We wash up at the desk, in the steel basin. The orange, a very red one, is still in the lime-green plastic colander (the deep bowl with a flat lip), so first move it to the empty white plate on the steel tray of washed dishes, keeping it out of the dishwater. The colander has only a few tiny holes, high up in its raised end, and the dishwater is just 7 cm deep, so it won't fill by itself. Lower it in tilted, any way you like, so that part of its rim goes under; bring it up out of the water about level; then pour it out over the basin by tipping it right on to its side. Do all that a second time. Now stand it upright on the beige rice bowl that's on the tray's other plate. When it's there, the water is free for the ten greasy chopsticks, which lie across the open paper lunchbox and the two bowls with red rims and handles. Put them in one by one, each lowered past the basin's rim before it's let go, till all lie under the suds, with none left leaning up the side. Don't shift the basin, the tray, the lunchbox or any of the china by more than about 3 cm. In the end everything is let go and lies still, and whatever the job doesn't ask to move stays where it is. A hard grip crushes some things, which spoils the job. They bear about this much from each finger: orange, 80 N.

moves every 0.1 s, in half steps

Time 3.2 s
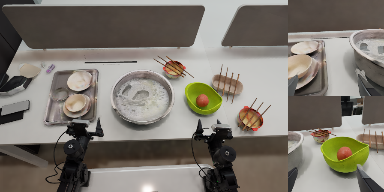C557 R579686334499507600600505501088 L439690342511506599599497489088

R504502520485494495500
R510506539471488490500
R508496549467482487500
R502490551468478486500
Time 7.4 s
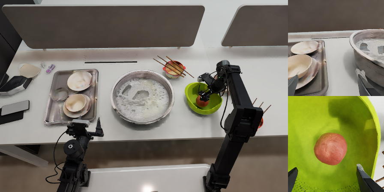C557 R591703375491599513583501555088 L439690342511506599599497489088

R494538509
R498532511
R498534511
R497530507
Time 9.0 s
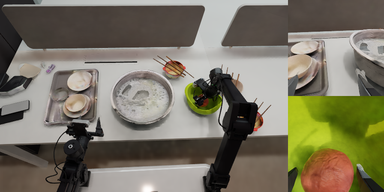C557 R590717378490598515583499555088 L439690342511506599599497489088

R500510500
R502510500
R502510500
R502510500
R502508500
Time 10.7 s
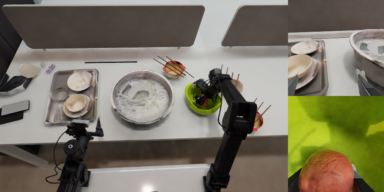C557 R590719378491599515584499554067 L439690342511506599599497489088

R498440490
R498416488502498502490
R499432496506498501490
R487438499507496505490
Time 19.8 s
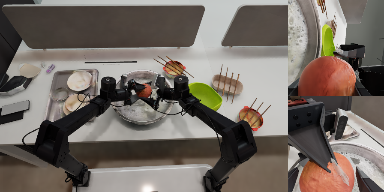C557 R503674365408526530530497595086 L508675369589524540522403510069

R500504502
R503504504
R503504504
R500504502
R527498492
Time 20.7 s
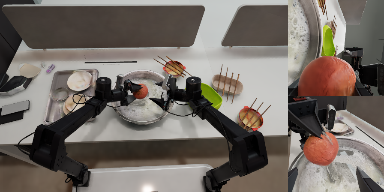C557 R516670362410527535536498593087 L502673368588524541521403510069

R565504480491524494500 L429492490503498514490
R557510490488536492500 L431506504503496524490
R548514496488542492500 L432510518504496530490
R545518501486544491500 L434514528507494535490
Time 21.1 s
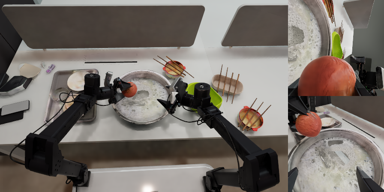C557 R526671360421533552555500583087 L488673370582534545534406508069

R543520501486544491500 L433520532506492538490
R543520499486544493500 L434526534504492540490
R543520499486544493500 L432524535504492538490
R545520501486544493500 L431522533506492538490
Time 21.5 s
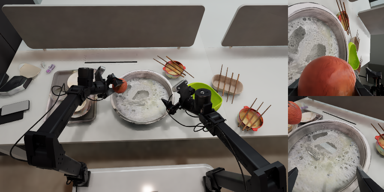C557 R533673360437540567574502568087 L477676377571548551552415507069

R545520499486544493500 L431522533506492538490
R545522499484544493500 L434522534506494538490
R545520499484544493500 L432522535504492538490
R547520498486544491500 L431522533503492536490
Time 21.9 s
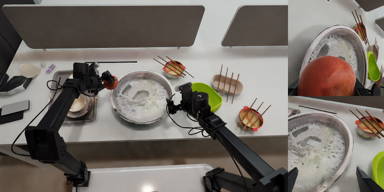C557 R541677360463550578591502542087 L462680386553561559571430507069

R547514498488544492500 L431522533505492534490
R547514498488544492500 L433524532505494534490
R546514496488546492500 L433524532505494532490
R546516496488546492500 L434524534505494532490
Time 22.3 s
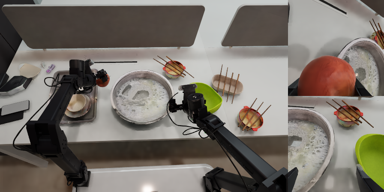C557 R549679360487557581599500516087 L450684393538568563583445509069

R548518496486546493500 L432526535504494530490
R548518496486546493500 L434526536504494528490
R548516496488546490500 L434524536504494528490
R548518494488546490500 L434524536506494527490
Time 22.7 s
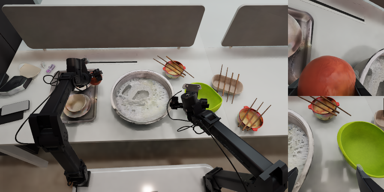C557 R557682360512563577599495489087 L438690400523571566591460511069

R548516494488544490500 L434526536505494525490
R547516492488544490500 L432526539505494525490
R549516492488546490500 L432526539505494525490
R551516491487546488500 L434524536505494525490
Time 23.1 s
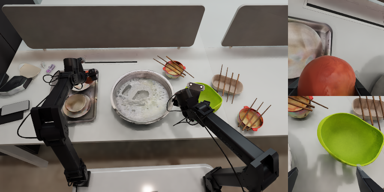C557 R564685360534568565592489464087 L425696407510572569595473514069

R551516489487546488500 L434524536505494525490
R553516489487546488500 L432524537505494525490
R552514487487546488500 L432522539505494525490
R552512487487546488500 L434526536505494525490
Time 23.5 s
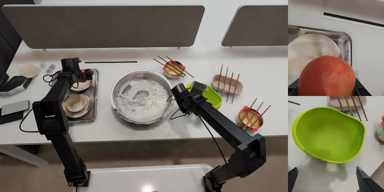C557 R570687360551570550581482444087 L415701413500571571597484516069

R552512485487546486500 L436528536505494523490
R536506488492530489500 L458516523503496516490
R536506486492530489500 L469518517502496512490
R539504490492532489500 L475524517504498509490
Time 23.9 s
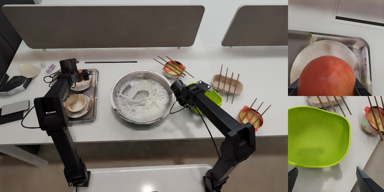C557 R578690359564570531563475427087 L406707418491568572598494519069

R532506489491524488500 L481522514504498507490
R530502488491522488500 L487524507501498506490
R529498490492522489500 L489524504499498506490
R527502490492520489500 L490524502
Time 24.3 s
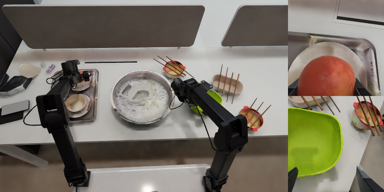C557 R582691359570569519551470419087 L405712420489567573598496518069

R526500488492516491500 L492524500
R520500490492514491500 L494518501
R518498490492512493500 L492516502
R514500491492510493500 L494512499
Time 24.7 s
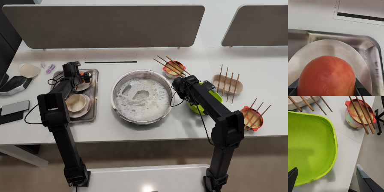C557 R585692358573568511543468416087 L405715421489567573598496518069

R511498492495504495500 L494512499
R508498490495502495500 L494514499
R506498491495500495500 L494516499
R506498491495500495500 L493510497
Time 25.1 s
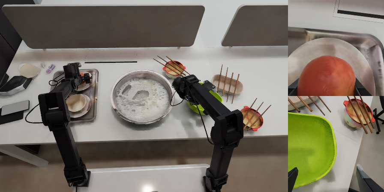C557 R585692358573568510542467415087 L405718421489568573598496518069

R507498492495500495500 L493502497
R505498495 L493500497
R504498497 L493500497
L493500497
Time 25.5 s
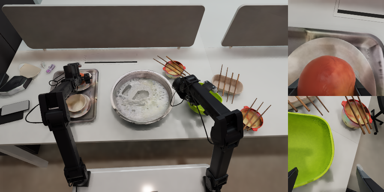C557 R585692357574567508541465416087 L405718421489567573598496518069

L495500497
hold
hold
hold
hold
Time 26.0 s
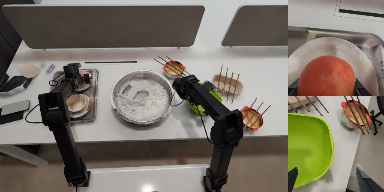C557 R586691357574566508541465416087 L404718421488568573598497519069

R522518497500512500460 L500498500500500500520
R542534495500522500460 L500500500500500500520
R548540496500522502470 L501478487500500500514
R538538498503516504490 L505456476
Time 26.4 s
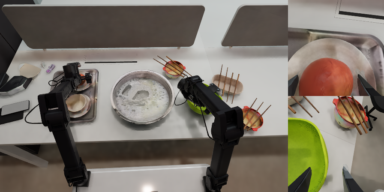C557 R594697356576565499531463412046 L404715420488567574598497519087

R527532501503508504500 L508440468
R517528503 L507442464
R511520504 L507460466493500497500
R509512502 L506468472493500497500
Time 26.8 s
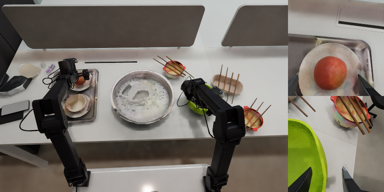C557 R597702356575566498528464411045 L405702416488566574598497519087

R507508503 L506474478493500497500
R507504503 L505472483
R505502503 L503476487
R503500504 L504482489
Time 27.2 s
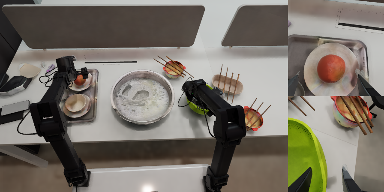C557 R599703356575566497529464411045 L405696414488566574598497519087

R501500504 L504488489
R502500502 L504490489
L502492491
R505500503 L503498495
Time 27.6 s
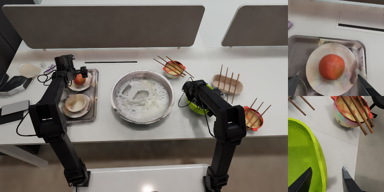C557 R599704356575566497529464411045 L405693413488566574598497519087

R509504504 L503504495
R509504504 L503506495
R505500503 L501508496
R501496504 L501508496
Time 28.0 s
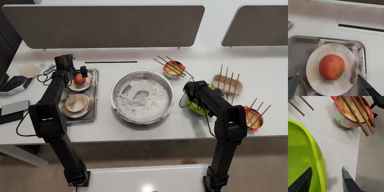C557 R601705356575566497529464411045 L405693413488567574598497519087

R498496502 L503506495
R498494502 L504506497
R499494504 L502504498
R500496502
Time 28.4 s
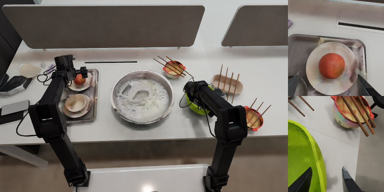C557 R601705356575566498529464411045 L405693412488567573598497519087

hold
hold
hold
hold
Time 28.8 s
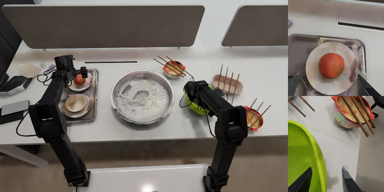C557 R600705356575567498529465411045 L406694412488567573598497519087

R500500500500500500460
R500500500500500500460
R500500500500500500469
R500500500500500500489
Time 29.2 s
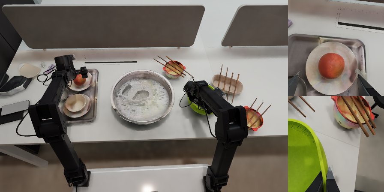C557 R601704356575567498529465411004 L406694412488567573598497519087

hold
hold
hold
R495454503498494498497
R491406504498488498497
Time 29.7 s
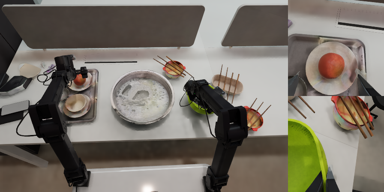C557 R600700357575567499531464412004 L406694412488567573598497519087

R506374511497474496497
R524372515494462493497
R529382522490456490497
R524390528491456488497
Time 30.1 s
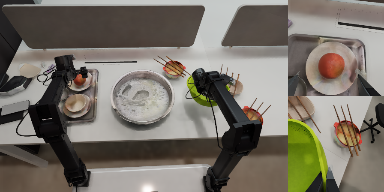C557 R603678359575565513549460422004 L406694412488567573598497519087

R503422532491454488497
R485448534493454487497
R469468539493454487497
R464474540495454487497
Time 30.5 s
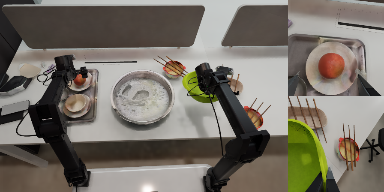C557 R601669363573562529564453439004 L406694412488567573598497519087

R460474543497456486497
R458472544499456486497
R452472545499456488497
R450472545501456487497
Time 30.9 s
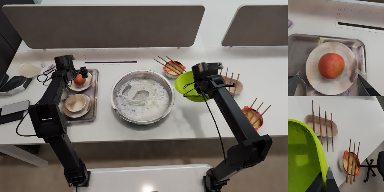C557 R594666369568557546573445461004 L406694412488567573598497519087

R442474545502454489497
R438476546502454489497
R432474545504454489497
R430474545506454489497
